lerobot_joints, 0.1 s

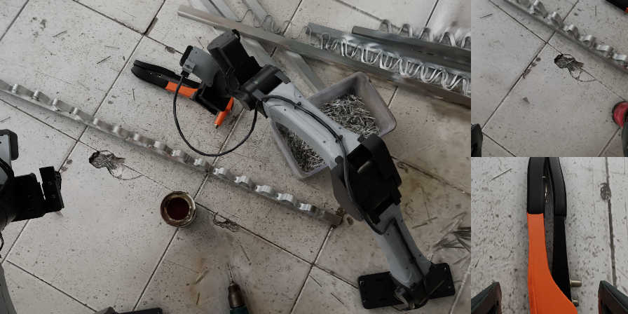R joints 33 141 119 -31 -16 -19, 495 63 72, 35 55 -76, 84 -54 0, 69. L joints 14 78 98 -84 6 11, 277 359 310, 46 0 -89, 2 -100 1, 98. Camera 109 42 1049, 21 -3 -98, -15 -99 0
{"right_j1.pos": 32.6, "right_j2.pos": 140.7, "right_j3.pos": 119.2, "right_j4.pos": -30.7, "right_j5.pos": -16.1, "right_j6.pos": -19.0, "right_grip.pos": 70, "left_j1.pos": 13.5, "left_j2.pos": 77.7, "left_j3.pos": 98.3, "left_j4.pos": -83.9, "left_j5.pos": 6.1, "left_j6.pos": 10.9, "left_grip.pos": 100}

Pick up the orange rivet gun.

{"right_j1.pos": 33.0, "right_j2.pos": 141.5, "right_j3.pos": 119.6, "right_j4.pos": -29.7, "right_j5.pos": -16.8, "right_j6.pos": -19.1, "right_grip.pos": 69, "left_j1.pos": 13.5, "left_j2.pos": 77.7, "left_j3.pos": 98.3, "left_j4.pos": -83.9, "left_j5.pos": 6.1, "left_j6.pos": 10.9, "left_grip.pos": 100}
